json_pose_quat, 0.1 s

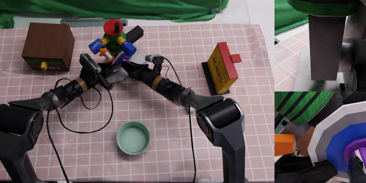R 451 30 82, 59 79 -19, 46 -52 -72, 24. L 439 82 96, 66 -72 -22, -74 -68 -1, 3. Camera 10 -3 912, 37 -1 -93, 1 -100 1
{"right": {"position": [0.451, 0.030, 0.082], "rotation": [0.488, -0.769, -0.041, -0.410], "gripper": 0.024}, "left": {"position": [0.439, 0.082, 0.096], "rotation": [0.249, 0.714, -0.316, 0.573], "gripper": 0.003}}

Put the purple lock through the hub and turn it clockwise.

{"right": {"position": [0.452, 0.030, 0.083], "rotation": [0.541, -0.757, 0.010, -0.365], "gripper": 0.000}, "left": {"position": [0.438, 0.080, 0.096], "rotation": [0.251, 0.712, -0.320, 0.573], "gripper": 0.000}}
